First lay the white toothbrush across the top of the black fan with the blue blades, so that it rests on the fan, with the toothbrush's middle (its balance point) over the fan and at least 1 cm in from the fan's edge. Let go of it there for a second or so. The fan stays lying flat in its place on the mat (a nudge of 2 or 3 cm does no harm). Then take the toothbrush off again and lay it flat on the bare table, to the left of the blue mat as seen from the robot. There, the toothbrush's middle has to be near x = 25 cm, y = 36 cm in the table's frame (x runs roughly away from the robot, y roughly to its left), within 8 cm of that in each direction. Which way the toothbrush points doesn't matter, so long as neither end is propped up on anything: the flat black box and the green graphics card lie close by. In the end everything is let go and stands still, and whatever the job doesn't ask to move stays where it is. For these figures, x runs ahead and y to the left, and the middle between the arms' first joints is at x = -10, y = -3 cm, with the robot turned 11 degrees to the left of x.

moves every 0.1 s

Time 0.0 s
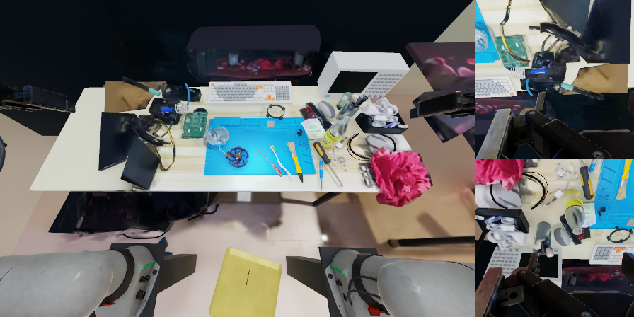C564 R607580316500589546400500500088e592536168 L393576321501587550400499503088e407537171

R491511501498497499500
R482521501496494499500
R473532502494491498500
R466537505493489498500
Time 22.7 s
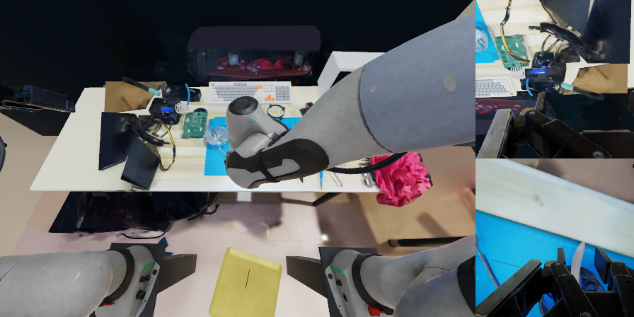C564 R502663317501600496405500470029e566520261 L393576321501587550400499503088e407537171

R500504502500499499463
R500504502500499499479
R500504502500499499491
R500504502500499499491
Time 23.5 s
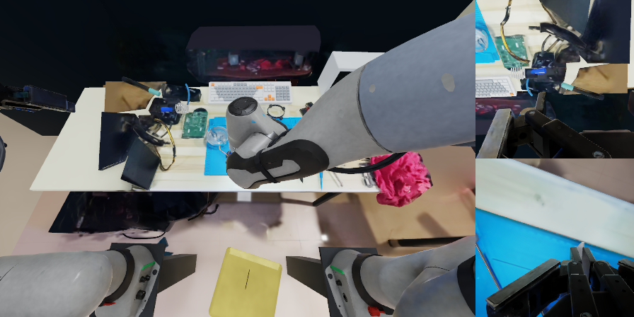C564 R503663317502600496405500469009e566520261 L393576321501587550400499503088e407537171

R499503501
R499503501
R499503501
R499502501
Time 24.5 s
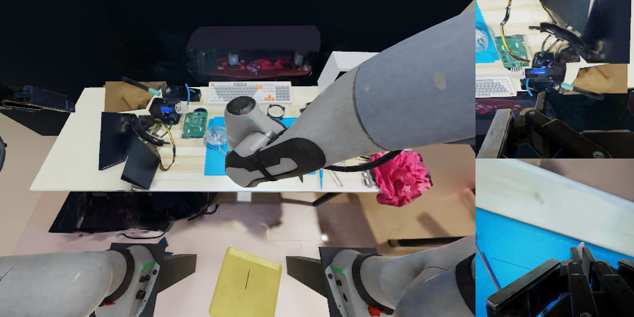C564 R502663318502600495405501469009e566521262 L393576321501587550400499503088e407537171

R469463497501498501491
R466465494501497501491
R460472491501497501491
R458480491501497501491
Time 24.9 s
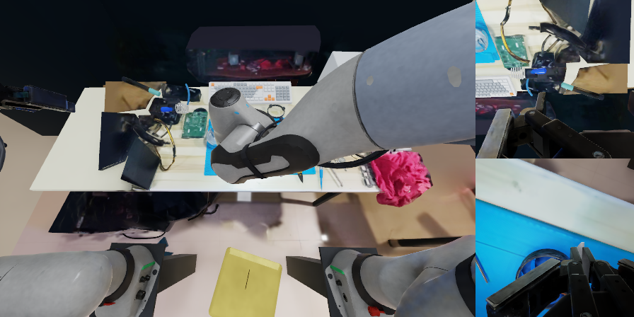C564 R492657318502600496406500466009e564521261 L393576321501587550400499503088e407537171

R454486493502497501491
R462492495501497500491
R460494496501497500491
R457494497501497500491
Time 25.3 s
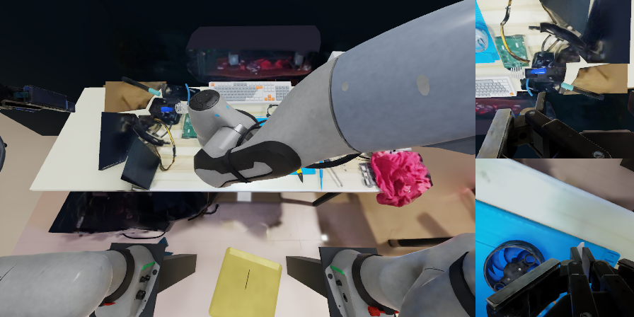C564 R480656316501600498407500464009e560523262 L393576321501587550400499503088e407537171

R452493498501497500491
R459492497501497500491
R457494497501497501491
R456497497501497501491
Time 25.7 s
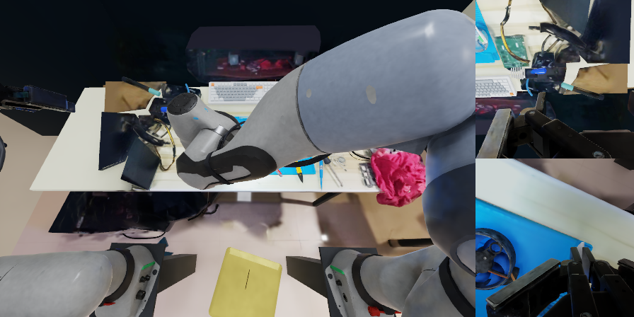C564 R468657316501600499408500461009e554528265 L393576321501587550400499503088e407537171

R452499497501497500491
R459498497
R458503497
R459508498
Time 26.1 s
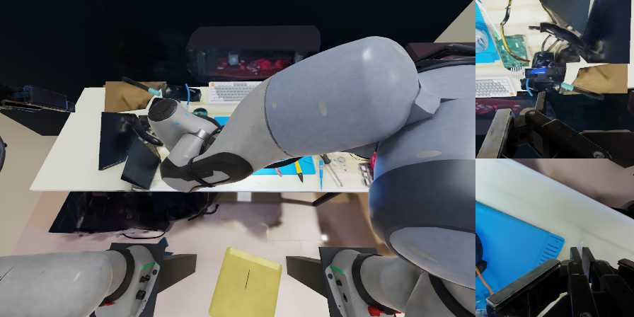C564 R457660315501600499409500459009e547535267 L393576321501587550400499503088e407537171

R460510499
R469505500
R473505500
R477503501
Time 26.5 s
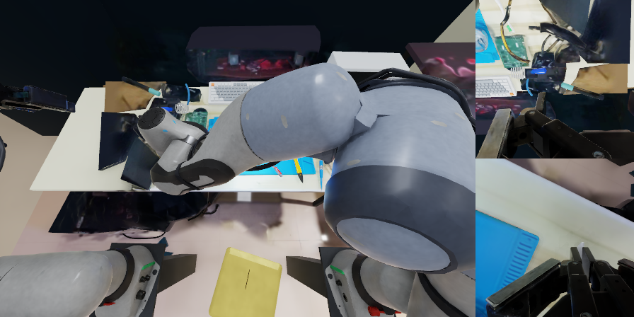C564 R449667314501600498409500459009e541542270 L393576321501587550400499503088e407537171

R479501501
R480499501
R485495501
R487494501
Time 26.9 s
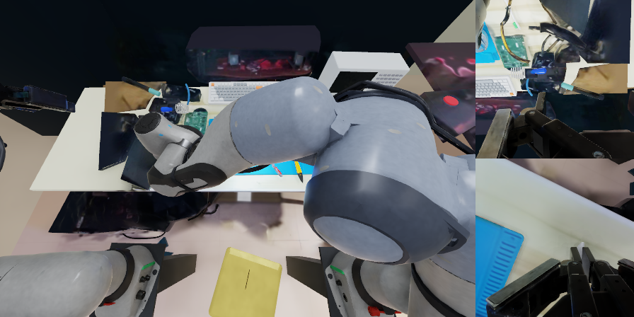C564 R445671314501600498409500459009e538546271 L393576321501587550400499503088e407537171

R490493501
R490494500
R491497499
R491500499
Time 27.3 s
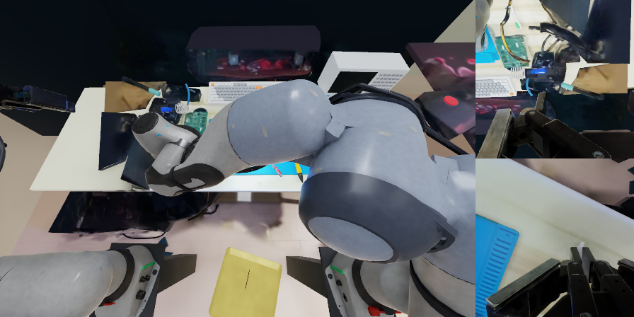C564 R443671314501600499409500459009e537548271 L393576321501587550400499503088e407537171

R491502498
R492502498
R493502498
R494501497
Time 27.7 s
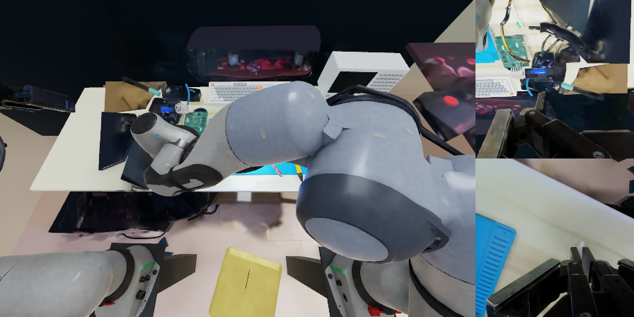C564 R442671315501600499409501459009e536548271 L393576321501587550400499503088e407537171

R494501497
R495501497
R495501497
R495501497
R495501497
R495501497
R495501497
R495501497
R495501497
R495501497
R495501497501499501540
R495501497501499501540
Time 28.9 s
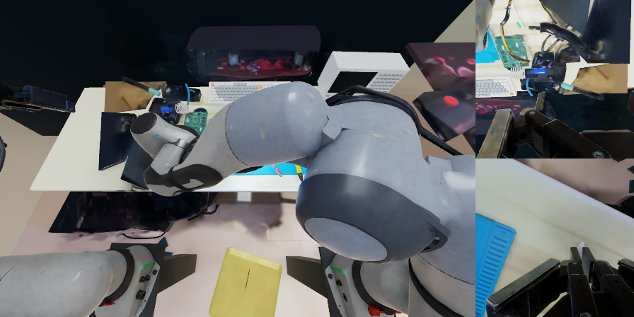C564 R442672314501600499409501459016e536549271 L393576321501587550400499503088e407537171

R495500497501499501540
R494496499501499501540
R495480500501499501540
R496468501501500501540
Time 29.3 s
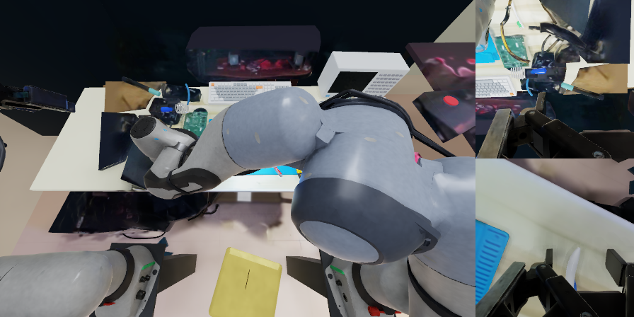C564 R441673313501600499409501458060e535550270 L393576321501587550400499503088e407537171

R500454503500500501527
R506444503500500500515
R513433505
R519427507
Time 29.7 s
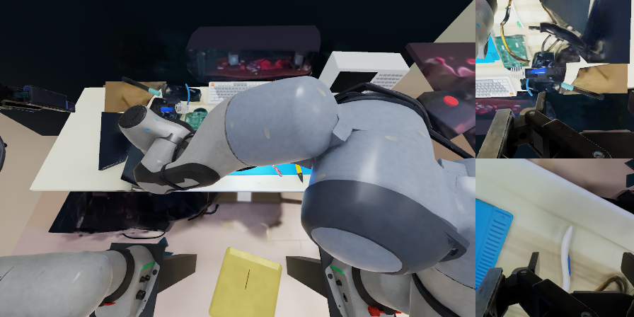C564 R439661317500600502409501459088e537545269 L393576321501587550400499503088e407537171

R525425511
R530426514496500499500
R532428514495499500500
R531430513495498501500
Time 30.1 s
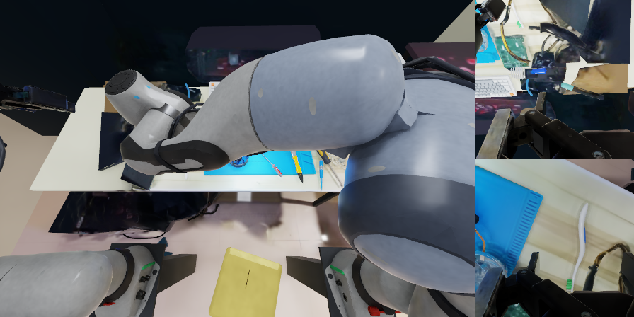C564 R445642324502600504408503460088e543537267 L393576321501587550400499503088e407537171

R523449505495498501500
R516466496494498501500
R509482488494498501500
R506491486494497501500
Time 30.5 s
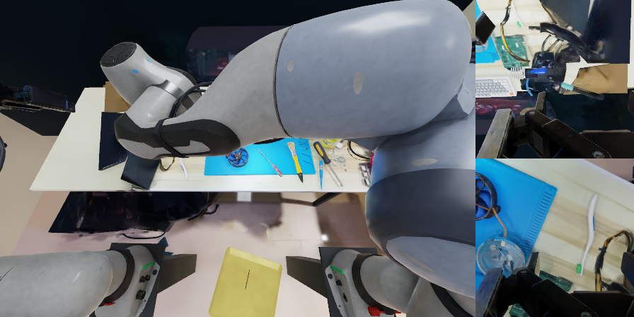C564 R449633328502600505408503461088e547534266 L393576321501587550400499503088e407537171

R505492486494497501500
R506492487494498501500
R506492490495498501500
R506492494497499501500
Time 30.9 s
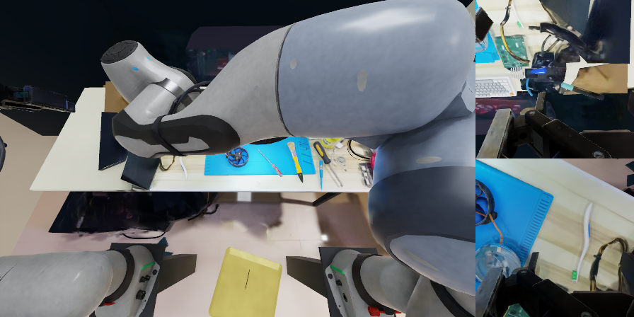C564 R449633325501600500409501459088e547533266 L393576321501587550400499503088e407537171

R506493497
R505496497
R504499497
R502501497
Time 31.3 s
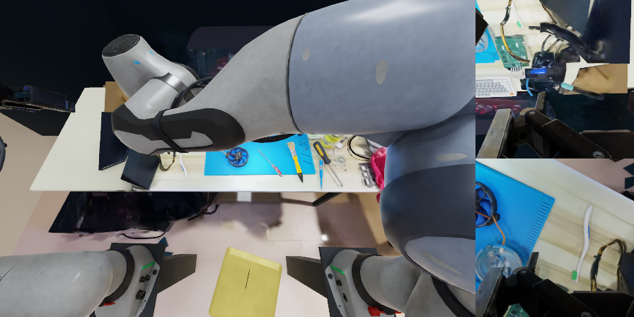C564 R450631324501600499409500458088e549532266 L393576321501587550400499503088e407537171

R500502499
R499502501
R498501502
R498501502
R497500502
R497500502
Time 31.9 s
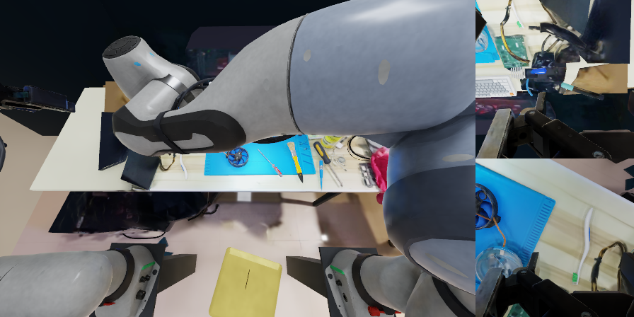C564 R450631324501600499409500458088e549532265 L393576321501587550400499503088e407537171

R498501502
R498501502
R499501501
hold
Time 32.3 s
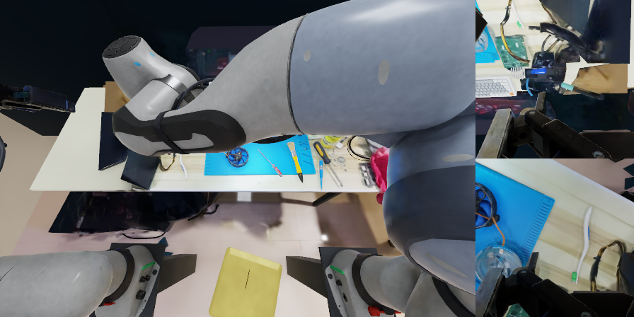C564 R450631324500600499409500458088e549532265 L393576321501587550400499503088e407537171

hold
hold
hold
hold
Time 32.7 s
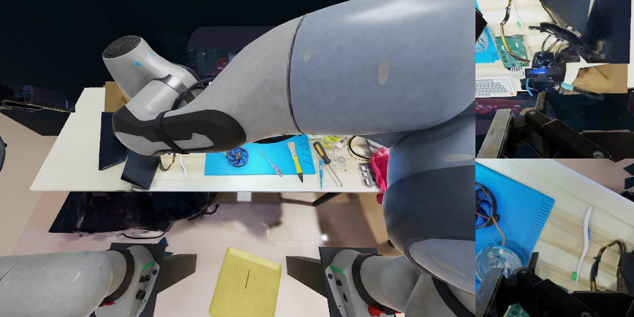C564 R450631324500600499409500458088e549532265 L393576321501587550400499503088e407537171

hold
hold
hold
hold
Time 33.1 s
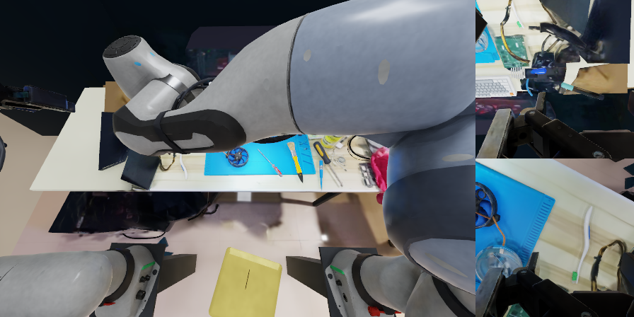C564 R450631324500600499409500458088e549532265 L393576321501587550400499503088e407537171

hold
hold
hold
hold
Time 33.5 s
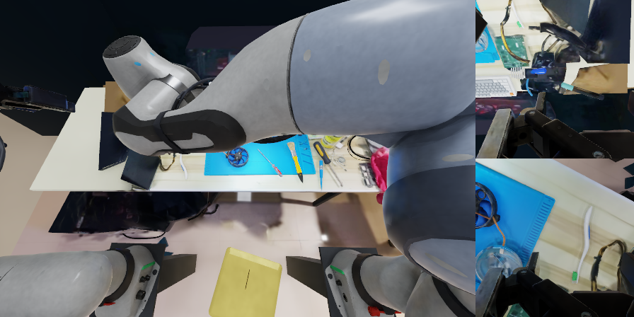C564 R450631324500600499409500459088e549532265 L393576321501587550400499503088e407537171

done
